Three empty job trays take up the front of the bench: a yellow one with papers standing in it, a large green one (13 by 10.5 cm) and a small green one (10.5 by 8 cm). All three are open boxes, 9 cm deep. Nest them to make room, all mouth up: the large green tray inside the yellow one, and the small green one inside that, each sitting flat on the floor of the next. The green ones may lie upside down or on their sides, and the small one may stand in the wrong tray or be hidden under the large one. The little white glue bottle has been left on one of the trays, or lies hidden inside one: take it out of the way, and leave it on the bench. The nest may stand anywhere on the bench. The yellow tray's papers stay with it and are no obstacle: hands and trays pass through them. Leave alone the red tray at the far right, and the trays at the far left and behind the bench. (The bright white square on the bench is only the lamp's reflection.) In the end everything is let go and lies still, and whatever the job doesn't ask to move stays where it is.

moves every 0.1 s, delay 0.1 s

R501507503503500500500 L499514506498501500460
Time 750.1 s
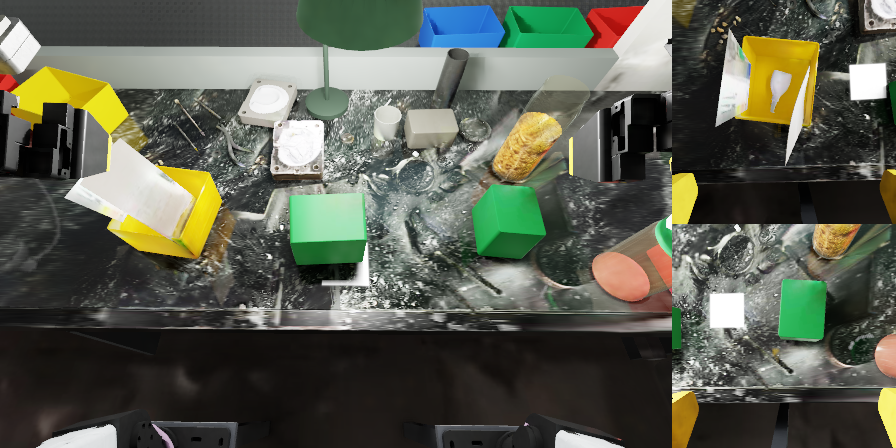C560 R574562305498588547600502500094 L429562306499588547600502498094

R502513506506501500500 L497528511496502500460
R502517508509501499500 L496538516495503500478
R503511512513501499500 L495540520495504501500
R504506516515502499500 L494538523497505501500
R505505519516502499500 L494537524497505501500
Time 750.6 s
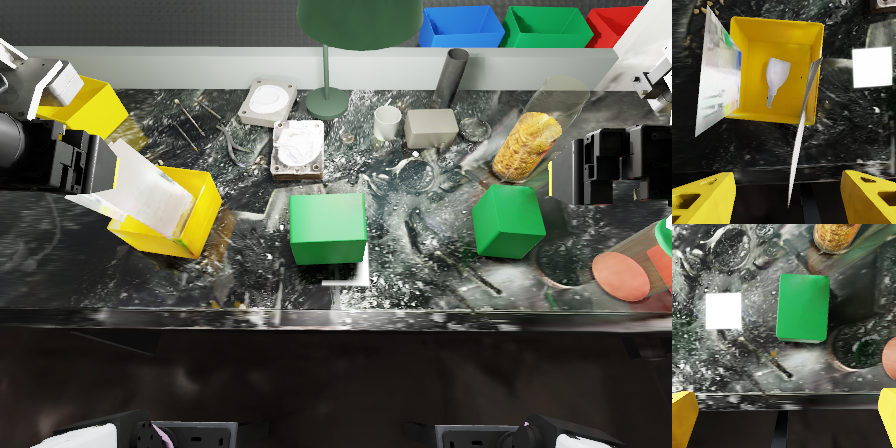C560 R575571305499587549600502499094 L428575309501592539600501496054

R504506519516501499500 L494537524497505501500
R503507518516501499500 L494538524497505500500
R503506517516501500500 L494539522497504500500
R503505517517501500500 L494539522497504500500
R503505517517501500500 L494539522497504500500
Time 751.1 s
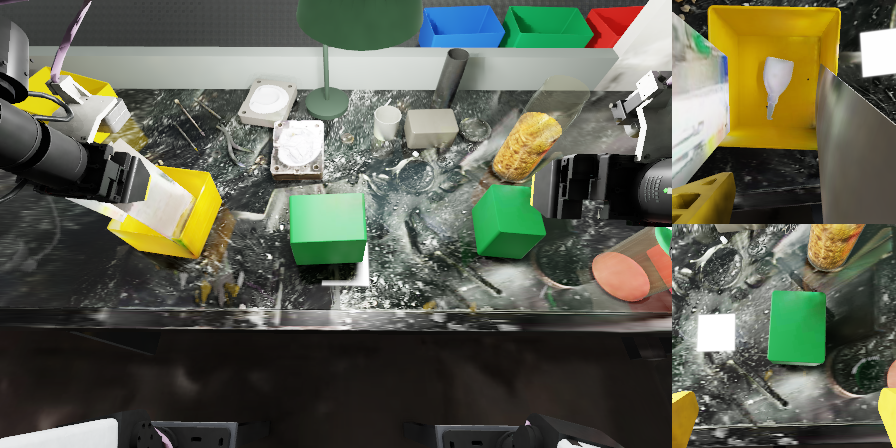C560 R576580309501581559600500498094 L426592316502595531599501490054

R502505517517501500500 L494539522497505500500
R502503517517501500500 L494540521496505500500
R502503517517501500500 L494541520496505500500
R503502516517501499500 L494541520496504500500
R503505517518501499500 L495528513497503500500
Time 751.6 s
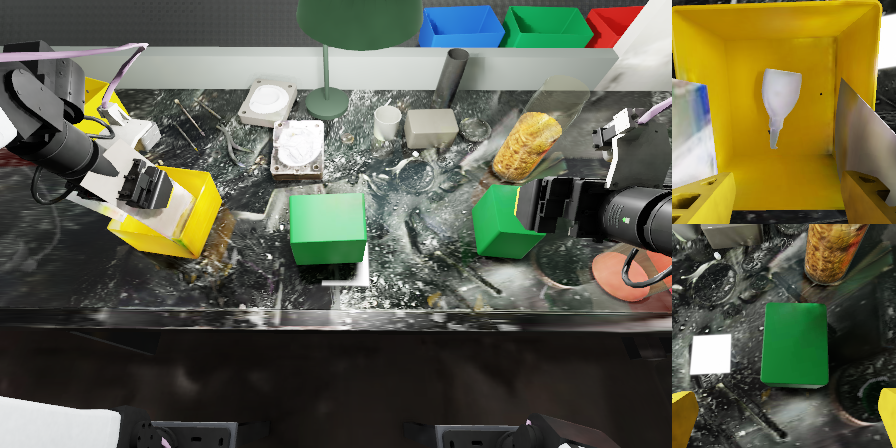C560 R577589312503573568600500496094 L424608324504597525599500485054

R503507517519502499500 L496514507
R503513515520502499500 L497503502
R502515513520502499500 L498501500
R503510515521501499500 L498501499
R504502518521501498500 L498501498
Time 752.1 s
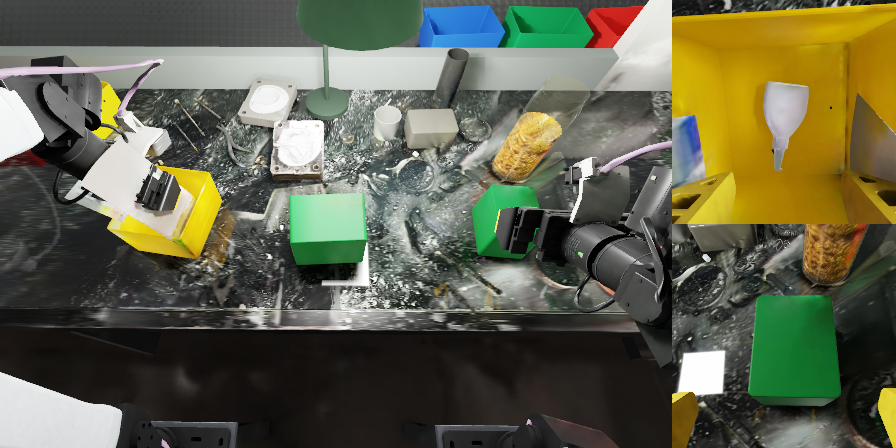C560 R578603313505565576600500494094 L424614327504597523598500483054

R505496521522501498500 L499501498
R504495521520501498500
R503492517516501499500
R503489517516501499500
R504488517516501499500
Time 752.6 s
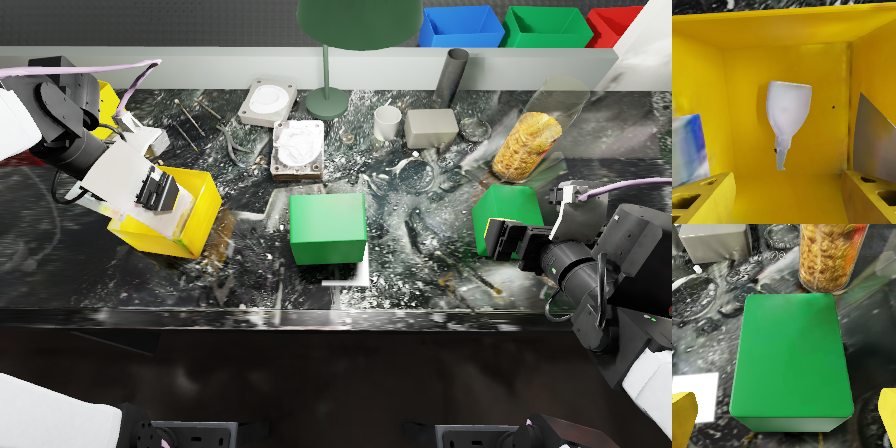C560 R579610316507554584600500492094 L423614327504597523598500483054

R503491513513501499500
R502492510511500499500
R502490509511500499500
R502493508509500500500
R501497506508500500500
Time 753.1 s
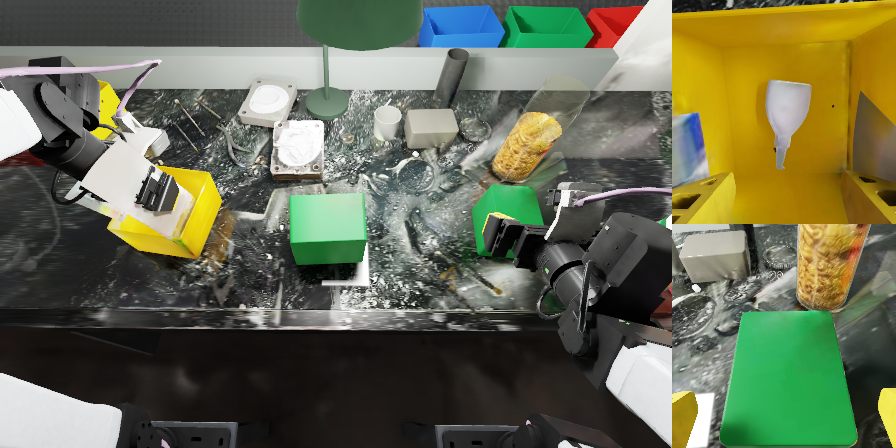C560 R579611319508546588600500491094 L423614326504597523598500483054

R501497506508500500500
R500496506508500500500
R500492506507500500500
R500489505507500500500
R501488505506500500500
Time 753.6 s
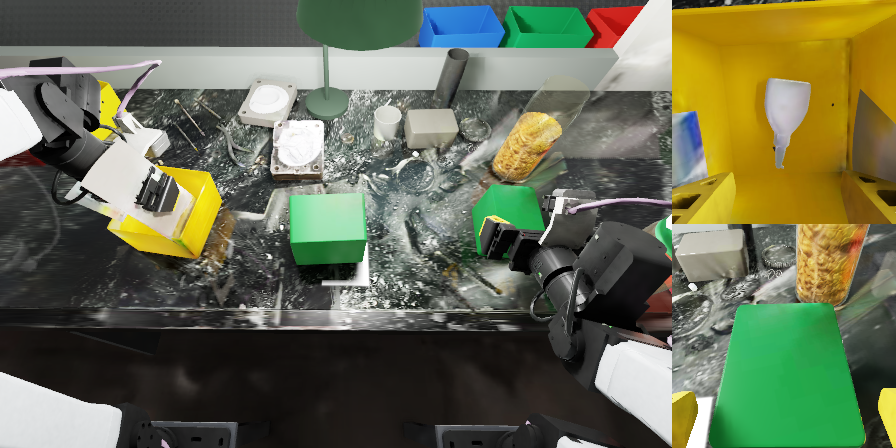C560 R580614319508543590600500491094 L423614326504597522598500483054

R500491503505500500500
R500493503504500500500
R500493503503500501500
R500494502
R500496502
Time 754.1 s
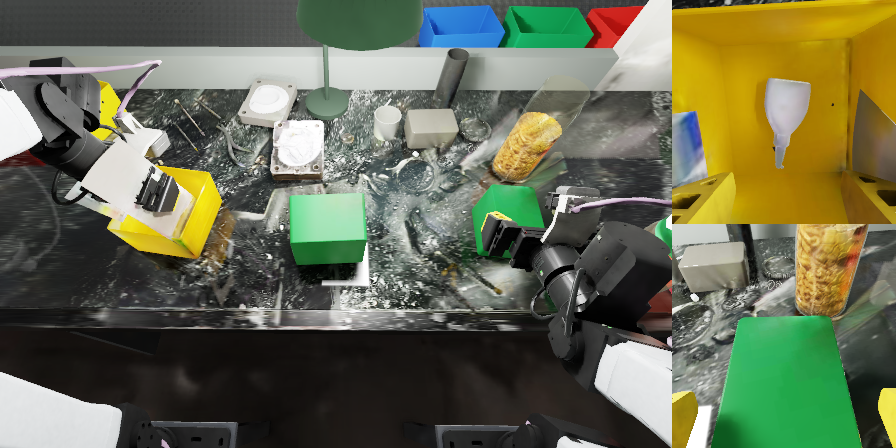C560 R580612320509540591600500490094 L423614326504597522598500483054

R499497502
R499497502
R499498501
hold
hold
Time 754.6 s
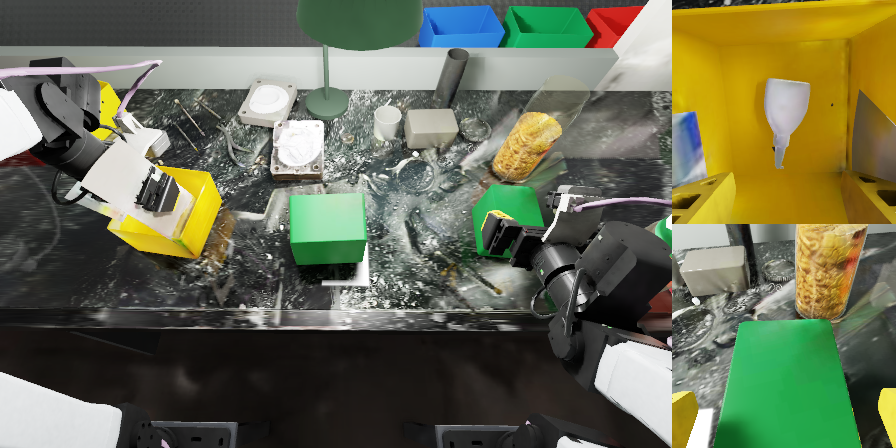C560 R580612320509539591600501490094 L423614326504597523598500482054

R500508506 L500514504
R500517511501499499500 L501528508
R501523512 L501538510
R501519510 L501537511
R500510508504500498500 L500528513504499501500
R499502506505500498500 L499514513505499501500
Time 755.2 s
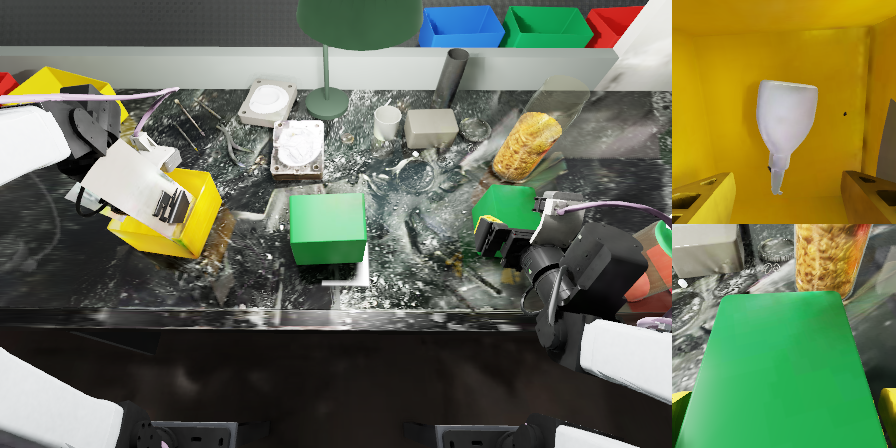C560 R581621323508543590600502490094 L423625327505598519598498483054

R499501505504500498500 L500511512505499501500
R499504503 L501511511504500501500
R499509502 L502514508
R499509501 L502514506
R499508500 L502512505
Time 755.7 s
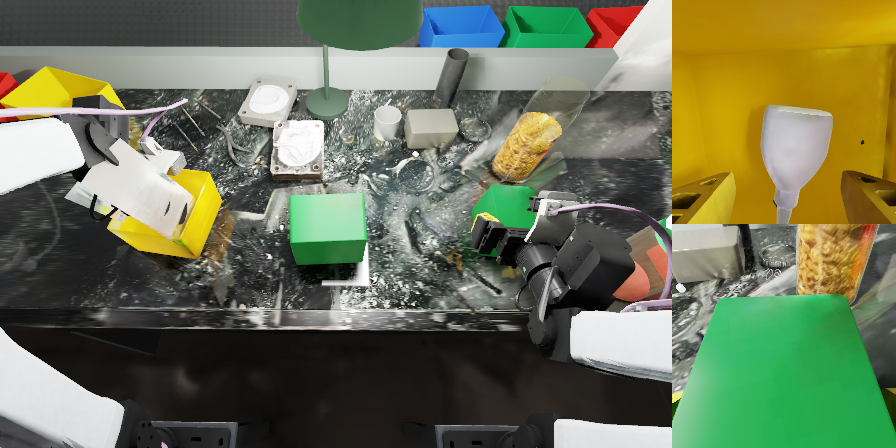C560 R580622326508539592600501491094 L423630330504598522598499483054

R500507500 L502510506
R499508500 L502510505
R499509500 L502511505
R499507499 L502509503
R500505499 L502506503
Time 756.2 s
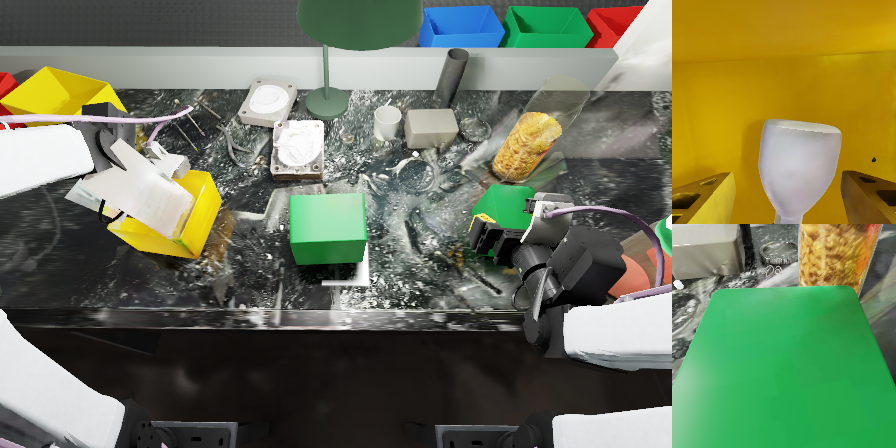C560 R580624326508539592600501491094 L423634331504597522598500482054

R500503498 L502503502
R499503498 L502503501
R499504497 L502503501
R500505497 L502503501
R500505497 L502502500
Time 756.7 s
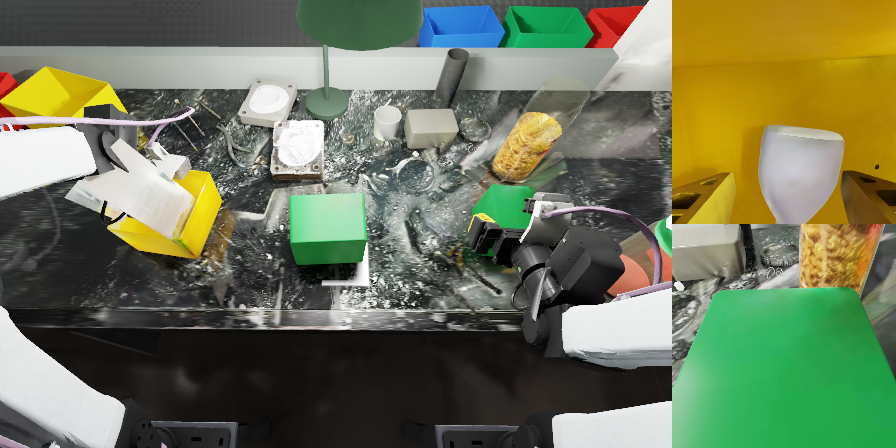C560 R580624327508538592600501492094 L423634331504597523598500482054

R500504498 L501502500
R500503498
L500501498
L500501498
L499501498
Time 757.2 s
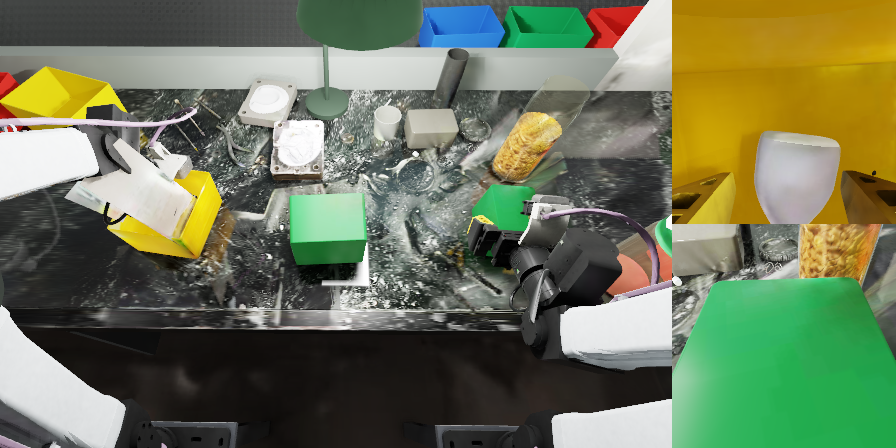C560 R580625326508539592600500491094 L424635332504597524598500483054

L499501498
L499501498
L499501498
L499501498
L499501498
L500501498
L500501498
L500501498
hold
R500500500500499500468 L500500499499500500461
R500500500500499500468 L500500499499500500461
R500500500500500500482 L500500500500500500479
R501500500500500500483 L500500500500500500489
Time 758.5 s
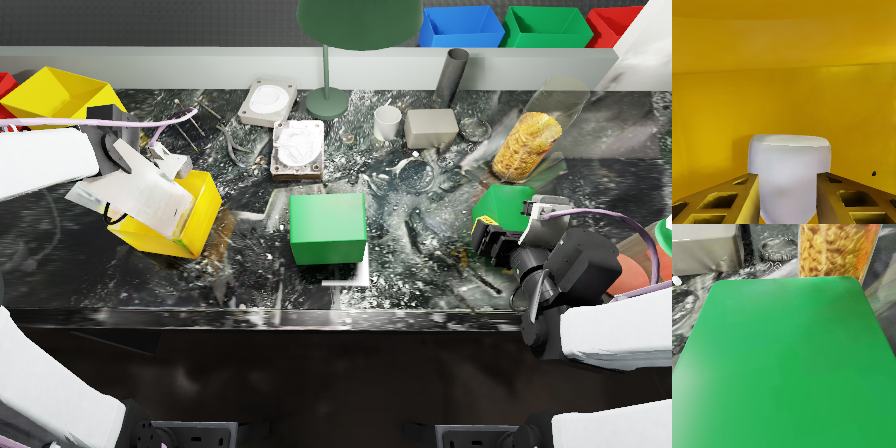C560 R580625326508539592600500491080 L424635332504597524598500483026

R501500500500500500483 L500500500500500500489
L500500500500500500489
R499494500 L500485500
R499488500 L500470500
R499482499 L500457500
R500483499498502500490 L500445502
R499487500497503501490 L500435504505500500490
R498492500495504501490 L500432503506500501490
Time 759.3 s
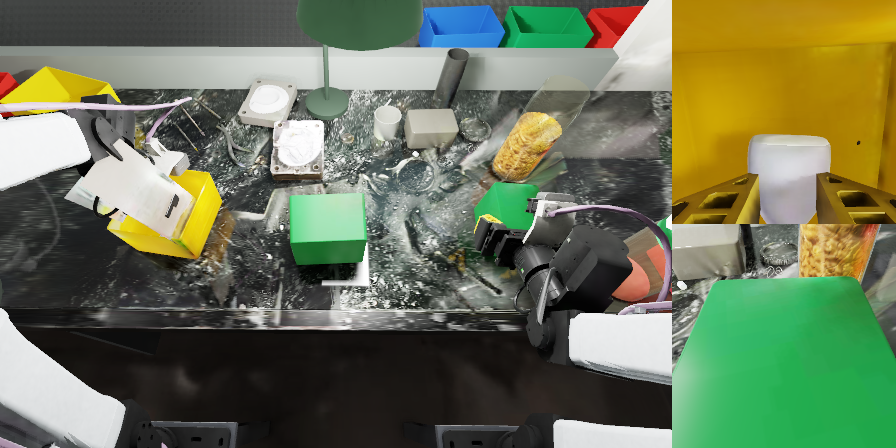C560 R580622325508540591600500491080 L424629330505598518599498483026

R498493501494505502490 L505433502508500502490
R499491502493507502490 L510437500510500502490
R500490503494508502490 L514441499510500502490
R500489502493509502490 L522444500513500502490
R501491500492509502490 L527447501515499502490
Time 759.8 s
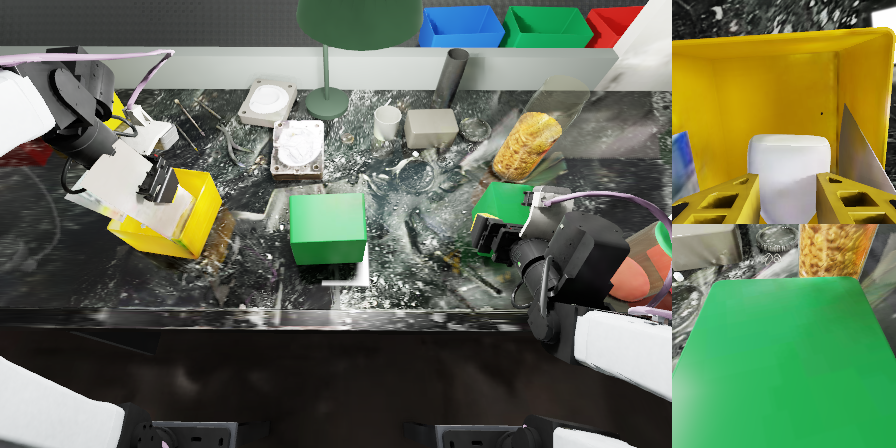C560 R578621324512549586599501486080 L427611329503598521598501481026

R501490500492509501490 L531450500516498502490
R501488500492510502490 L534468503511496499490
R500488499491511502490 L535486505506494496490
R501488499492511502490 L530498508502493494490
R501488499492511502490 L527511507501494496490
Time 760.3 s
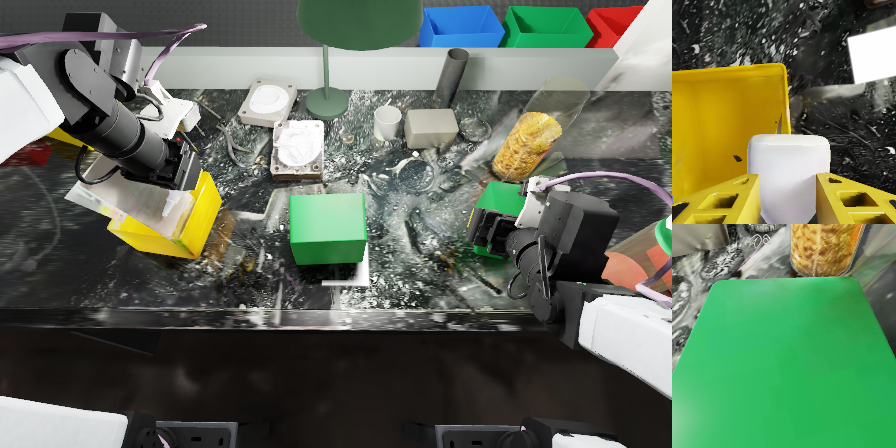C560 R576620324518559578597500478080 L441601328503595530598503480026

R501489498491511503490 L524521507500495497490
R501488498491511503490 L524526507501497498490
R500487498491512503490 L523527509502498499490
R500489496490512504490 L522527512504498499490
R500492495489512504490 L521526513505498500490
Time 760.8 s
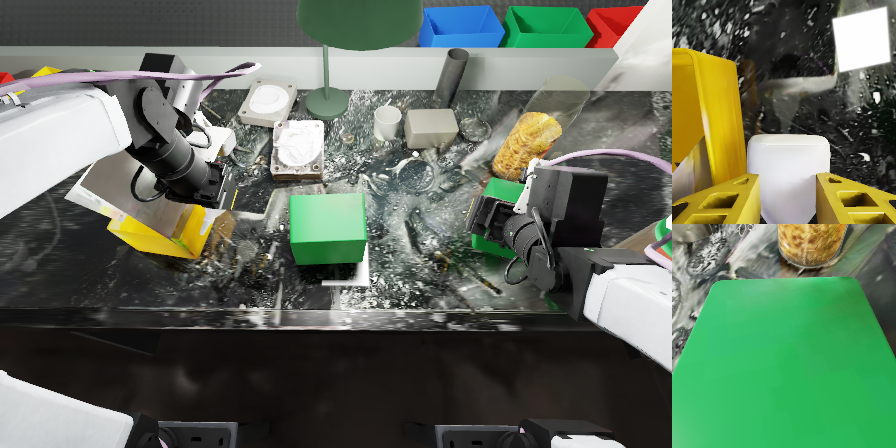C560 R575617324523569569595501468080 L451614326505598521598499482026

R500494495487513505490 L521528514505498500490
R499495494486514505490 L520528515505498500490
R499495494487513504490 L517524516506498499490
R498495492485514506490 L511525516507498499490
R498495491483516507490 L506527516508498498490
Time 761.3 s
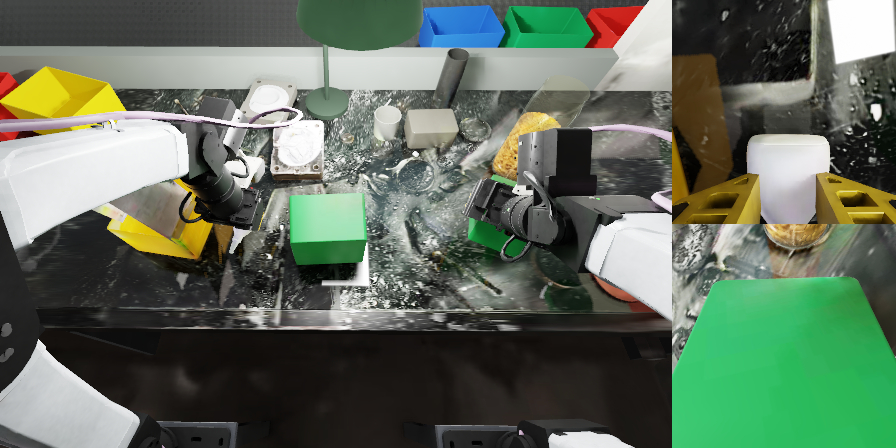C560 R574615324526580555590501456080 L459630325503599516598500481026

R496494491482518509490 L503517516508498498490
R495494490481518510490 L503505517508498498490
R494496488480518512490 L503499516507498499490
R493498488479518513490 L501499511505498499490
R492500487479518515490 L501499509504499499490
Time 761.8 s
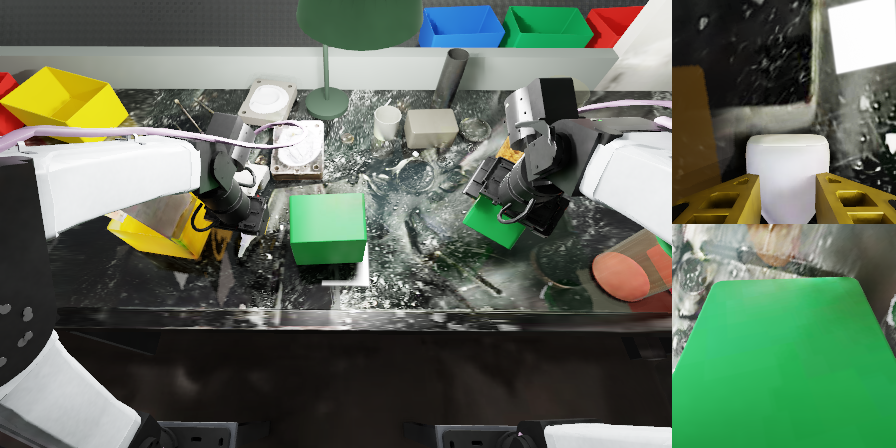C560 R572613325524591533579501439080 L460635327504598519598500482025

R492500486480518516490 L501499508504499500490
R492501485480519517490 L501499507503499500490
R492501486481519517490 L500499505
R491501486482518518490 L500498503
R490502485482518519490 L500499502
